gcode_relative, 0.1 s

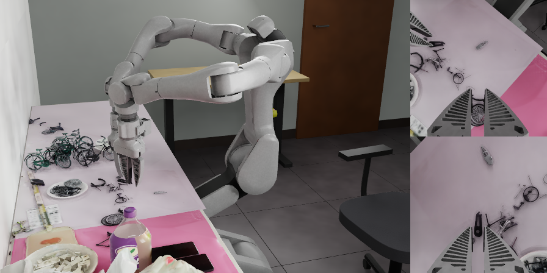R 248 -68 44, 0 0 -100, 64 77 0, 25. L 228 163 109, -3 -15 -99, -72 69 -8, 27. Base. Camera 327 1678 816, -21 -92 -34, -97 22 0

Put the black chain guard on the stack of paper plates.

T1 G91 G1 X-0.2 Y1.0 Z-2.5 A0.0 B0.0 C0.0 S26.0
